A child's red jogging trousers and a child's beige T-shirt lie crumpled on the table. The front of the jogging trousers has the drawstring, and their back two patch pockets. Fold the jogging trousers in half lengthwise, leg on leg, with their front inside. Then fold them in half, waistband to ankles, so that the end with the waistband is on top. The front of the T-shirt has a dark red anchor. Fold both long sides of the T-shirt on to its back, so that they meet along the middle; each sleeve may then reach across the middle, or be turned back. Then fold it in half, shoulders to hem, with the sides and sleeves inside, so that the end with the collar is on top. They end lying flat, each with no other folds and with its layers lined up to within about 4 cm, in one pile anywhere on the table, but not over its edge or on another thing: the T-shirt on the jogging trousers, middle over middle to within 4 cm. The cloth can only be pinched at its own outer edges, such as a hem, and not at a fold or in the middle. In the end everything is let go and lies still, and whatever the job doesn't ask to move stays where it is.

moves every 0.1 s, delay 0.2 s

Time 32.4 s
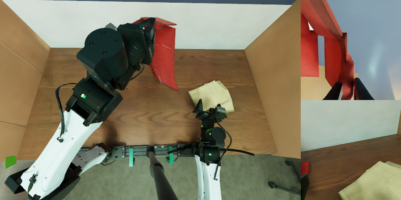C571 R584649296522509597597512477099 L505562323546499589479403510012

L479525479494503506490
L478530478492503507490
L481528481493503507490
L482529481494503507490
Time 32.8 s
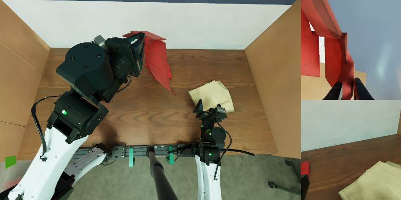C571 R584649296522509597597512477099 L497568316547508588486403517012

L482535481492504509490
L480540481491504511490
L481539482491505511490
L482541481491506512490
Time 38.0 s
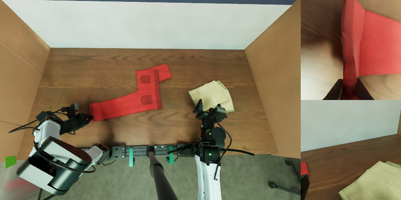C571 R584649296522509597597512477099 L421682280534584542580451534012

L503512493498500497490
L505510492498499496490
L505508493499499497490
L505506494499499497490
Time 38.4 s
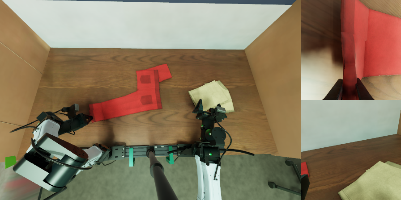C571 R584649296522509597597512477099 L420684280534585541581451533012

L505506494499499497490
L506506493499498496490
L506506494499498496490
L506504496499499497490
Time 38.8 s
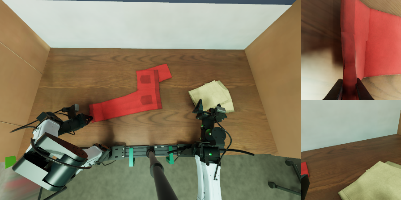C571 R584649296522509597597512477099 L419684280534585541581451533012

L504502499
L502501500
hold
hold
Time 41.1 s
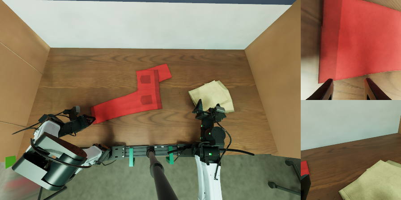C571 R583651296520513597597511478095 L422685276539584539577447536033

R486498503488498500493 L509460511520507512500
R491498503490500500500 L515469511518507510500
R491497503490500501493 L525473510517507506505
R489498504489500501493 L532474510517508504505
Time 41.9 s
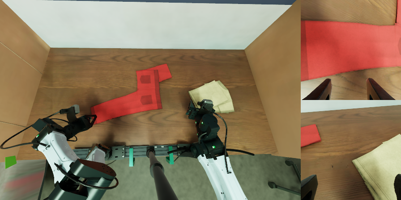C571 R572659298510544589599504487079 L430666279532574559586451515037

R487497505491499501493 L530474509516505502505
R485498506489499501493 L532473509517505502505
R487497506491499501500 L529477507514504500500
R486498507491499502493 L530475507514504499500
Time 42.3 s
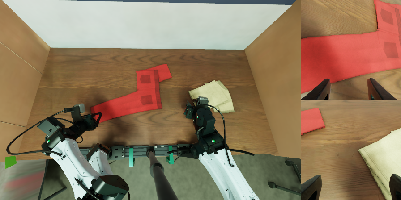C571 R567662298507558581600501490070 L439659282532565569590455500040

R484499506489498502493 L532475507514504499500
R484497507491497502500 L528479504511503498500
R482498507491496503493 L528479503511502498505
R479500507489496503493 L528480505512502499505
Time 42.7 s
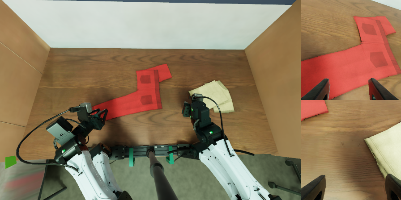C571 R563665300506570571600499492062 L449650285534551579592464484042

R481498507491496503500 L523483504509500499500
R480499507490496503493 L520484505508498499500
R479501506488496503493 L520482507511497501500
R480500507490496503500 L515483506510496501500
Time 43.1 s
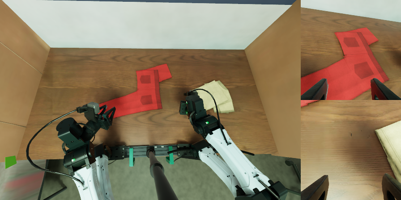C571 R559667301503579561600498497054 L460642286542538582590469469046

R479501507489496503492 L512482508510494501505
R478501507488496503492 L514480511513494503505
R479501507490496503500 L511482509512495503500
R479501506490496503493 L508483510512493503500
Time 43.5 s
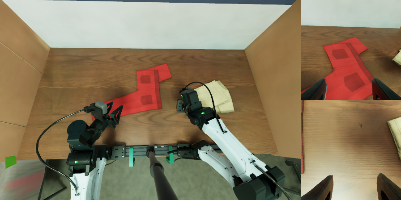C571 R554670301501588548600499501044 L470636288548527584587476458049

R480501505489496502493 L508482511512493504500
R480501507490496502500 L512483510512495504500
R485499506494497502500 L502492510507493504500
R486499505495498502493 L500494509506493504505
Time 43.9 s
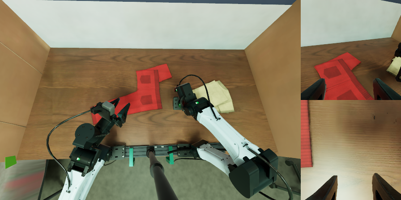C571 R549672302499594535600500505036 L478628289551514585586485450050

R487499504495498502493 L502493508507495504505
R487500504495497502500 L505492506507497504500
R489499503495498502500 L503495506506497504500
R490498503496498501500 L502495505505497504500
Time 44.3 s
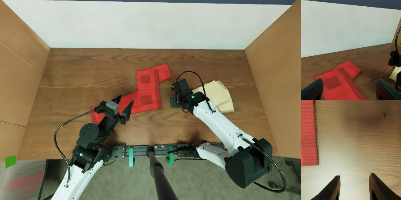C571 R546673303497596528600501507030 L481625291550508586586491450055

R490498504497498501500 L502495504504497503500
R490498504497498501500 L503495503504498503500
R491499504497498501500 L503493503505498502500
R491499503497498501500 L502493503505498502500
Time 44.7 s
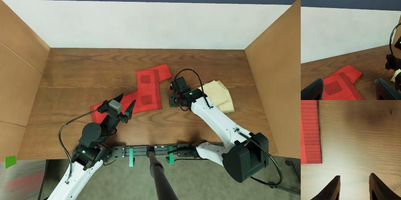C571 R544674303496597523600502508030 L484623292551505586586495449055

R493498503 L500496502503497502500
R494497502 L499499502502497502500
R495497503 L498499502501497502500
R495497503 L497499502501497501500
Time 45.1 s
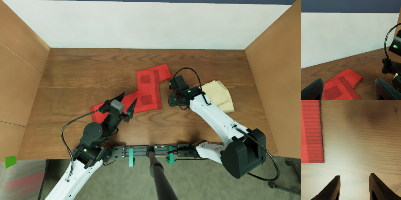C571 R543675304496598520600503508030 L485622292552502586586498449055

R495497502 L497498501501497501500
R496498502 L497498501501497501500
R498499501 L497498501
L498498501
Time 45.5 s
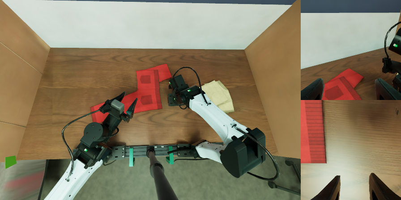C571 R542674304495598520600503509030 L485622293551502586586499449055

L499498500
hold
hold
L500498499
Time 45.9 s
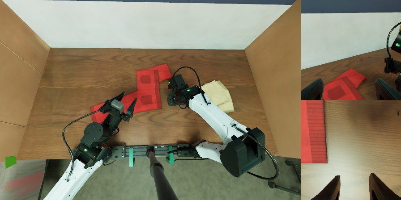C571 R542674304495598519600503509030 L485622293549502587587500451055

L500498499
L500498499
L500498499
L500498499
R488509503 L500498499
R479516505 L500498499
R476520507 L500498499
R486512506501503500500
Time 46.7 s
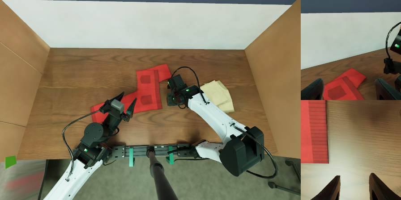C571 R539675305495598519599503512030 L484622293549502587587500451055

R489508507502504500500
R489507508503504500500
R489509508502504500500
R492508507502504499500
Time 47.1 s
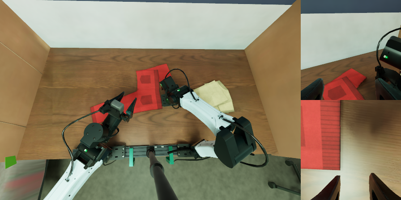C571 R533680305494598517599504513030 L484622293549502587587500451055

R494506507502504499500
R495504507503503500500
R495504507503503500500
R496505506502503499500
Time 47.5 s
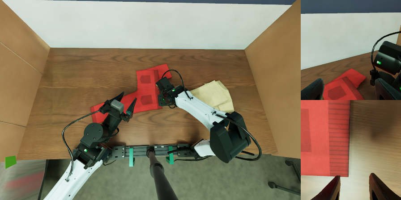C571 R529683306494598517599504513030 L484622293549502587587500451055

R496506505502503499500
R498504506502503499500
R500501505502503499500
R501500505502503499500
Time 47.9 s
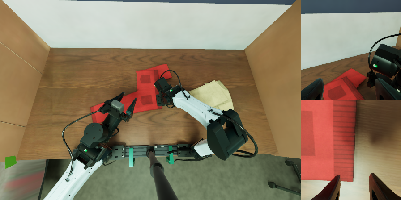C571 R527685307494598517599504513030 L484622293549502587587500451055

R501500504502503499500
R502500504502503499500
R502500504502503499500
R502500503502503499500
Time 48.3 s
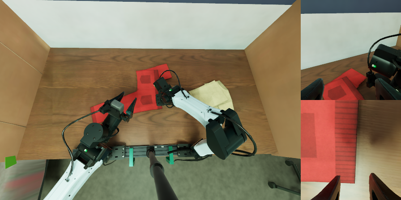C571 R527685307494598517599504512030 L484622293549502587587500451055

R501500503
hold
hold
hold
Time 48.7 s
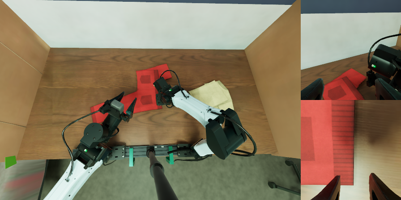C571 R527685308496598519599503510030 L484622293549502587587500451055

hold
R499510500500499501500
R498518500
R500524496
R505523489496498498500
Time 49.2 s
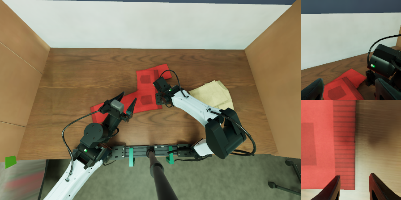C571 R526685310494597522599504509030 L484621293549502587587500451055

R506522487495498497500
R505520488496498498500
R505520488496498498500
R506520487496498498500
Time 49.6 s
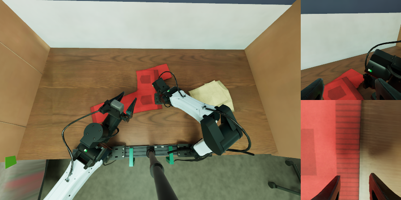C571 R525690312493597523599505510030 L484621293549502587587500451055

R506519487496498498500
R506519487496498498500
R506519487496498498500
R506517487495498498500
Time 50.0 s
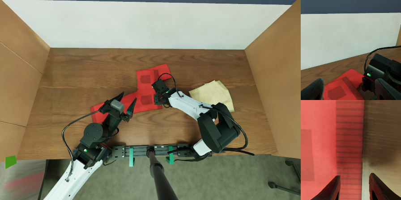C571 R524693312493597524599505510030 L484621293549502587587500451055

R507514487495498498500
R507511488496498498500
R506509488496498498500
R506510488496498498500
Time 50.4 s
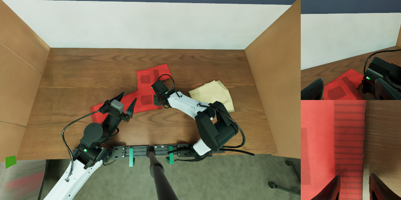C571 R524695312493597523599505510030 L484621293549502587587500451055

R506509488496498498500
R505508490497498499500
R503505494
R501502496
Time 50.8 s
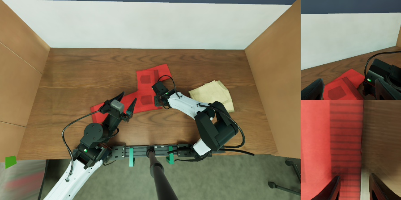C571 R526697310494598521599503511030 L484621293549502587587500451055

hold
R499499500500500501470
R499499500500500500470
R499500500499500500489
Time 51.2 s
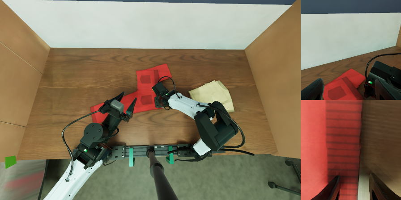C571 R526698309495598520599503512021 L484621293549502587587500451055

R500499500500500500489
R499499500500500500489
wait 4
R500476501501497494490
R500453502502494488490
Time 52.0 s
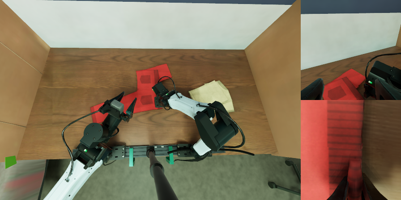C571 R526698309494598520599503512012 L484621293549502587587500451055

R496432513507491485490
R492419526514489486490
R495427529517486487490
R500440526517483487490
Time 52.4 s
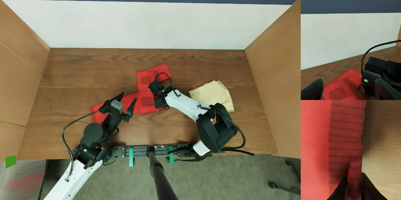C571 R527688304508599512597490520012 L484621293549502587587500451055

R504450523515480486490
R505450523514479485490
R505448523514478485490
R505446523515478486490
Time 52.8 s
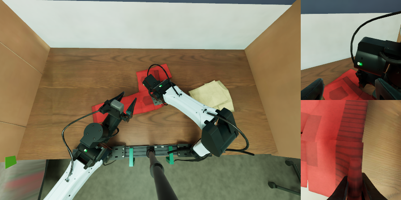C571 R526673309518596523590474535012 L484621293549502587587500451055

R505445522514478485490
R506445521514478485490
R505445521514478485490
R507445519514478484490
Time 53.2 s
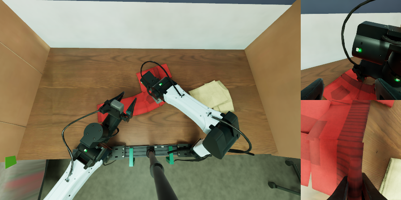C571 R527663313525591534575459552012 L484621293549502587587500451055

R507444519513478484490
R507443518513478484490
R507443517513478484490
R507443517513478484490
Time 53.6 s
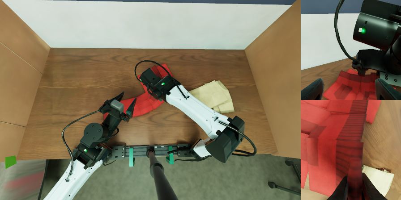C571 R528653317529584546554446564012 L484621293549502587587500451055

R506442517513478484490
R507442517513479484490
R508442517513479484490
R509441517513479483490
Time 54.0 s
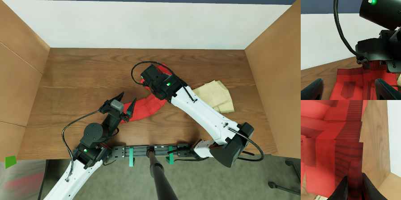C571 R528642321528576558529435570012 L484621293549502587587500451055

R510442516514479485490
R513444516516480486490
R514449512517481490490
R515460507516481490490
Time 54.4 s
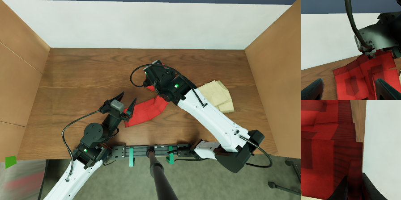C571 R527630326521566572504426567012 L484621293549502587587500451055

R513470506514480491490
R511473506514479492490
R509473506514478493490
R506472505514477494490
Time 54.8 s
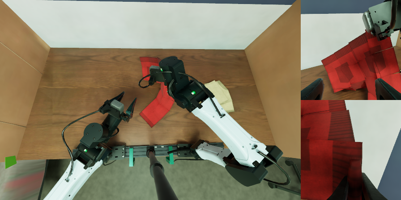C571 R529617331508549587489414550012 L484621293549502587587500451055

R504472504515477494490
R502472504515476495490
R501472503516476496490
R500470503516476497490
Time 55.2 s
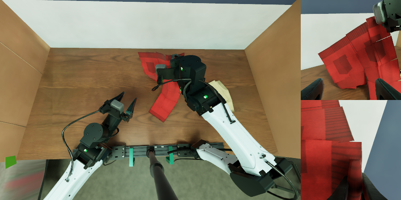C571 R532610335490535593477408532012 L484621293549502587587500451055

R498470502516475497490
R497469501517475497490
R497469500517474498490
R496473500517474497490
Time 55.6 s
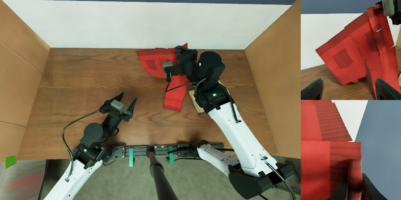C571 R534602339471520594470405511012 L484621293549502587587500451055

R495476502516474497490
R494477503515474497490
R495474502516475498490
R496464501518475499490
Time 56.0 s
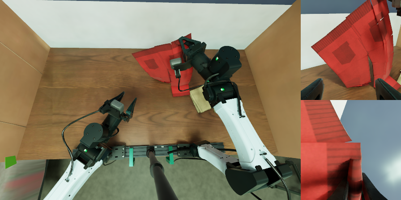C571 R535594341451505587469406488012 L484621293549502587587500451055

R497458499519475499490
R498459498519475498490
R499470495513482498490
R499481493507489499490
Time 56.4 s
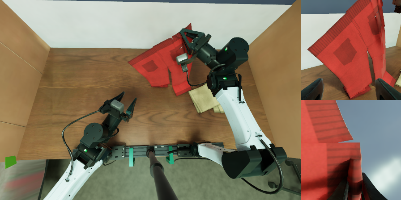C571 R534587345432492573474410466012 L484621293549502587587500451055

R499484492504494500490
R502482495504498501490
R504483498504500501490
R505483499504501502490
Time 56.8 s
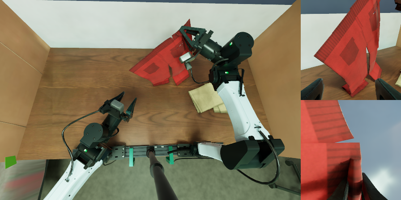C571 R533585344422490562477412458012 L484621293549502587587500451055

R505487500503501501490
R504493500
R502497501
hold
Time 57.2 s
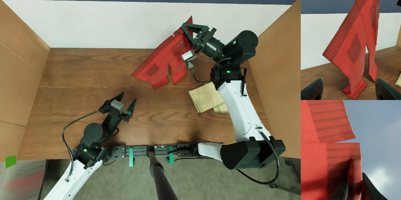C571 R533581343422487562478414455012 L484621293549502587587500451055

hold
hold
hold
hold
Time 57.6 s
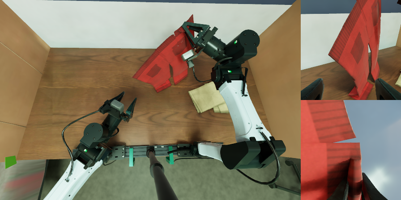C571 R534581343422487562478414455012 L484621293549502587587500451055

hold
hold
hold
hold
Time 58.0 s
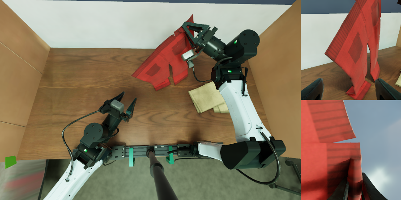C571 R534581344422487562478413455012 L484621293549502587587500451055

hold
hold
hold
hold
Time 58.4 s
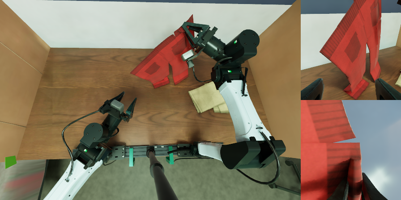C571 R534581344422487562478413455012 L484621293549502587587500451055

hold
hold
hold
hold
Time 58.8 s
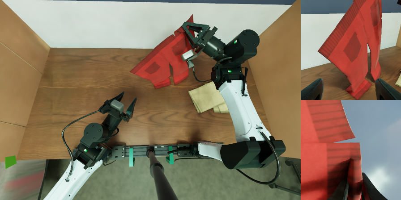C571 R534581344422487562478413455012 L484621293549502587587500451055

hold
hold
hold
hold
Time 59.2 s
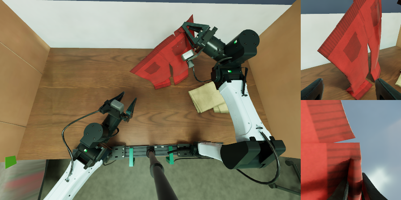C571 R534581344422487562478413455012 L484621293549502587587500451055

hold
hold
hold
hold
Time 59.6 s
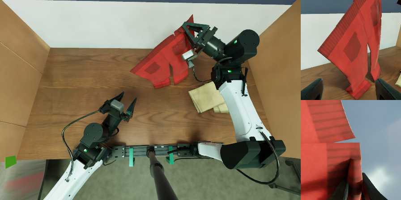C571 R534581344423487562478413455012 L484621293549502587587500451055

hold
hold
hold
hold
hold
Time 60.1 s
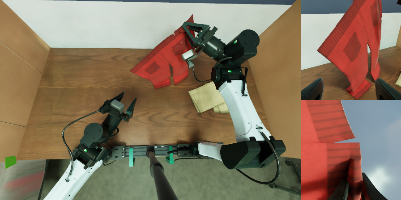C571 R534581344423487562478413455012 L484621293549502587587500451055

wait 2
L498499510497507500500
L496497520493514501500
L499497526490521502500
L508499522489530501500
L511499517489533500500
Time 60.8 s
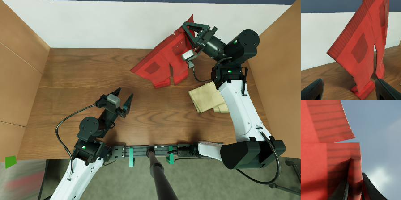C571 R534581344423487562478413455012 L480620299549506587587499451055

L510497515490534500500
L509494513491534500500
L506493514492532500500
L503494515493531500500
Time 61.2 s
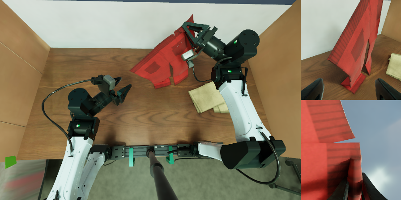C571 R534581344423487562478413455012 L479620310568519571573489433055

L500489517497530500500
L499488518500528500500
L498488517505525500500
L497488515509521499500
